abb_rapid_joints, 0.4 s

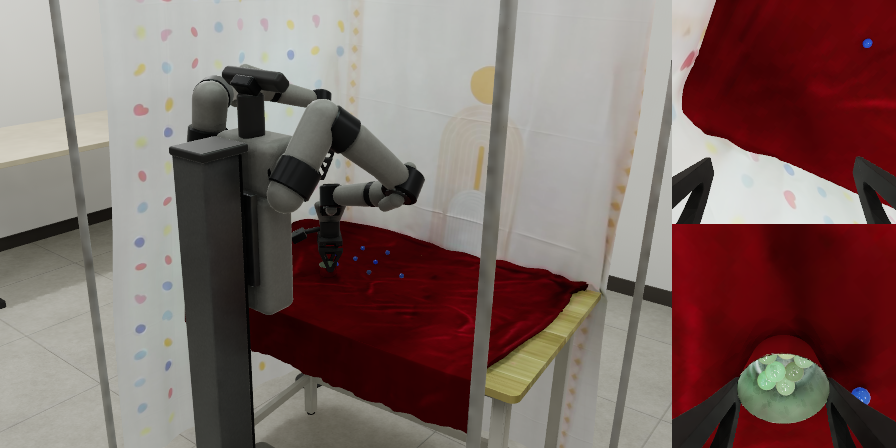R joints -51 18 -85 -104 -32 38 -72, 333 67 32, 0 0 -100, 72 69 0, 53. L joints -87 31 -85 -58 32 49 -63, 532 258 228, 1 1 -100, -82 -57 -1, 89. Camera -1074 -1114 825, 73 60 -34, 64 -77 0
T_ROB_R: MoveAbsJ [-50.7,17.6,-85.4,-103.5,-32.5,38.0,-71.7], vmax, fine, tool0;
T_ROB_R: g_MoveTo 53.0;
T_ROB_L: MoveAbsJ [-87.1,30.8,-84.7,-58.3,31.7,48.8,-63.4], vmax, fine, tool0;
T_ROB_L: g_MoveTo 89.1;

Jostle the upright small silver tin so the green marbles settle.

T_ROB_R: MoveAbsJ [-50.5,17.7,-85.5,-103.4,-32.5,37.9,-71.2], vmax, fine, tool0;
T_ROB_R: g_MoveTo 70.4;
